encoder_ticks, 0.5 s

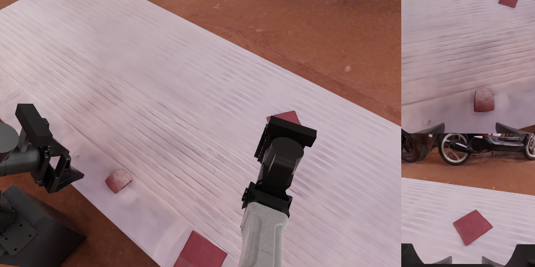R joints 16 118 77 22 0 1, 562 -148 102, 91 25 -33, 27 -96 -1, 43. L joints -39 44 39 -39 -20 -18, 200 202 133, 73 -16 -66, -21 -98 0, 74. Camera 183 -193 698, 41 32 -86, 62 -79 0
2228,3391,2920,2302,2049,2054,43,1605,2549,2491,1602,1826,1842,74

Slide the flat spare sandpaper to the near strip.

2219,3494,3012,2332,2045,2044,43,1605,2549,2491,1602,1826,1842,74
